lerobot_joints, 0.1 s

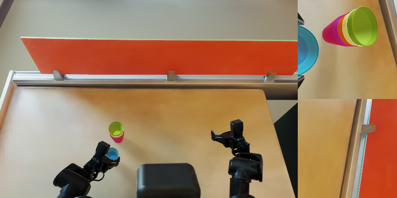R joints 10 -11 -16 -116 8 46 36, 468 -341 174, 80 21 -56, 27 -96 2, 107. L joints 23 40 -9 -126 29 46 -4, 352 209 108, 60 -36 -71, -51 -86 0, 77. Camera -26 55 1337, 49 -3 -87, -1 -100 2
{"right_j1.pos": 10.0, "right_j2.pos": -10.5, "right_j3.pos": -15.9, "right_j4.pos": -115.7, "right_j5.pos": 7.6, "right_j6.pos": 45.7, "right_j7.pos": 36.4, "right_grip.pos": 100, "left_j1.pos": 23.5, "left_j2.pos": 40.0, "left_j3.pos": -8.8, "left_j4.pos": -126.2, "left_j5.pos": 28.6, "left_j6.pos": 45.8, "left_j7.pos": -3.5, "left_grip.pos": 73}

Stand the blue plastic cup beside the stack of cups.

{"right_j1.pos": 10.0, "right_j2.pos": -10.5, "right_j3.pos": -15.9, "right_j4.pos": -115.7, "right_j5.pos": 7.6, "right_j6.pos": 45.7, "right_j7.pos": 36.4, "right_grip.pos": 100, "left_j1.pos": 19.2, "left_j2.pos": 39.1, "left_j3.pos": -6.9, "left_j4.pos": -122.2, "left_j5.pos": 28.2, "left_j6.pos": 47.4, "left_j7.pos": -7.0, "left_grip.pos": 57}
